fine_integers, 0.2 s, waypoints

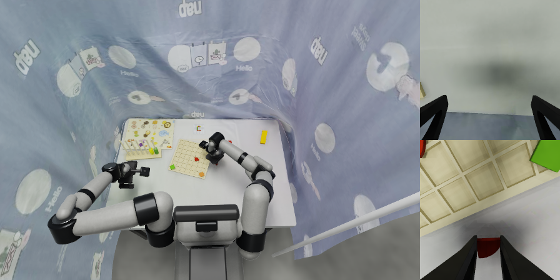R 427 -56 27, 0 1 -100, 73 -69 0, 24. L 288 370 141, 2 -3 -100, -100 2 -2, 89. Camera -152 -3 1250, 51 -2 -86, -4 -100 0
42690,-5570,2718,-28797,-12429,-97,2367,28841,36988,14140,21934,-22415,512,8889

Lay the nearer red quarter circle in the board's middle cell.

43551,-1842,4180,-28533,-13055,-64,2035,28820,36978,14125,21933,-22409,504,8868
